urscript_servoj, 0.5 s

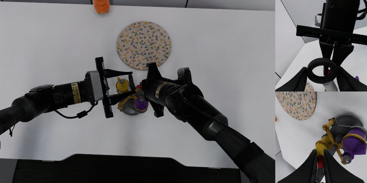R joints 37 101 -66 5 27 105, 353 -41 166, 43 37 -82, -83 -20 -52, 9. L joints -18 108 -51 66 -62 -9, 347 5 200, 28 -94 -17, -90 -20 -38, 45. Camera 104 -28 872, 31 1 -95, 4 -100 0
servoj([0.6451, 1.7555, -1.1605, 0.0828, 0.4713, 1.8287]) # right
rq_move(233) # right
servoj([-0.3217, 1.8930, -0.8870, 1.1451, -1.0771, -0.1555]) # left
rq_move(139) # left

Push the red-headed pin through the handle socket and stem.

servoj([0.6591, 1.7609, -1.1632, 0.0835, 0.4635, 1.8343]) # right
rq_move(255) # right
servoj([-0.3233, 1.8930, -0.8863, 1.1452, -1.0767, -0.1548]) # left
rq_move(255) # left
